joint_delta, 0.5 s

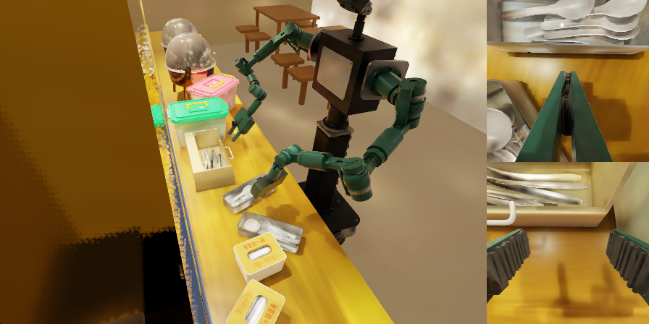R joints -50 60 18 -104 9 86 85, 459 -257 104, 61 -2 -79, -1 -100 1, 71. L joints 13 48 17 -92 -83 43 2, 459 253 107, 7 -35 -93, -94 -35 6, 0. Camera 802 1058 1012, -23 -74 -63, -95 30 0

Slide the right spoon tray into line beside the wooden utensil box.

R518495501441522560506501
